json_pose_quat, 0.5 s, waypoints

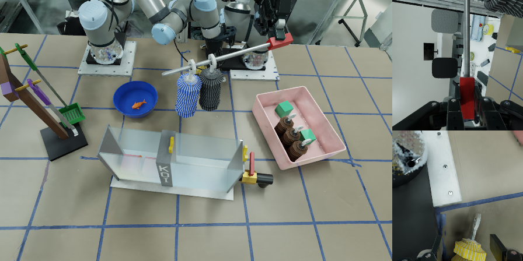R 113 181 84, 6 34 -94, 99 -16 1, 65. L 459 214 494, 94 10 -34, -33 -11 -94, 20. Camera 874 6 796, -50 7 -87, 2 100 7
{"right": {"position": [0.113, 0.181, 0.084], "rotation": [0.110, -0.748, -0.640, -0.138], "gripper": 0.065}, "left": {"position": [0.459, 0.214, 0.494], "rotation": [0.414, -0.628, 0.524, -0.400], "gripper": 0.020}}

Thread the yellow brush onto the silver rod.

{"right": {"position": [0.113, 0.173, 0.083], "rotation": [0.108, -0.762, -0.623, -0.141], "gripper": 0.066}, "left": {"position": [0.459, 0.215, 0.494], "gripper": 0.000}}
